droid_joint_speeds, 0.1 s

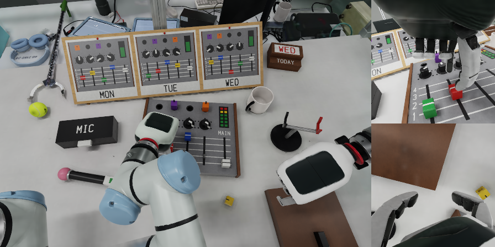R joints 45 -95 141 -200 -143 -147, 208 -320 149, 0 0 -100, -26 97 0, 51, tips 30 98 209, 31 162 208, 11 102 144, -14 105 142, -31 108 141. L joints -10 -148 -100 79 44 96, 434 26 97, 2 -1 -100, 98 -18 2, 46, tips -31 93 213, -34 151 215, -14 98 148, 10 103 143, 26 109 141. Camera 157 -4 779, 46 -5 -89, -12 -99 0

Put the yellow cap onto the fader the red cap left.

[0.00, 0.00, 0.00, 0.00, 0.00, 0.00, 0.44, 0.000, 0.000, 0.000, 0.000, 0.000, 0.000, 0.000, 0.000, 0.000, 0.000, 0.000, 0.000, 0.000, 0.000, 0.000, 0.00, 0.01, -0.01, -0.01, 0.00, 0.00, 0.44, 0.000, 0.000, 0.000, 0.000, 0.000, 0.000, 0.000, 0.000, 0.000, 0.000, 0.000, 0.000, 0.000, 0.000, 0.000]
